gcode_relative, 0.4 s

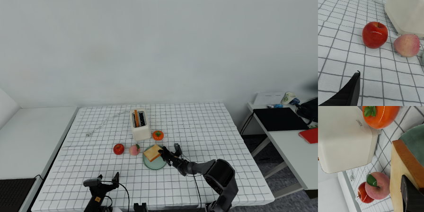R 318 -21 79, 66 58 -48, -40 -27 -88, 9. L 166 275 126, 90 -11 -41, 0 -97 26, 100. Camera -98 -25 942, 70 0 -72, -3 -100 -3

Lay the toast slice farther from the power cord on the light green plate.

T1 G91 G1 X-0.3 Y0.3 Z-14.9 A0.0 B0.0 C0.0 S8.6
